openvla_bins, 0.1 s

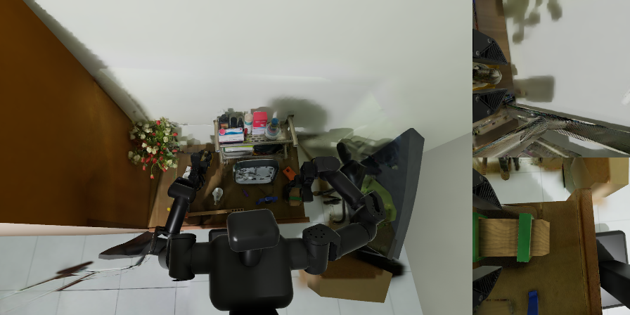R 343 193 1264, -2 50 87, -100 -6 1, 72. L -183 -29 1333, 15 -61 78, 99 13 -9, 31. Camera 1344, 0 -33 -94

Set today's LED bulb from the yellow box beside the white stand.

128 128 128 128 128 128 180 128 128 128 128 128 128 0
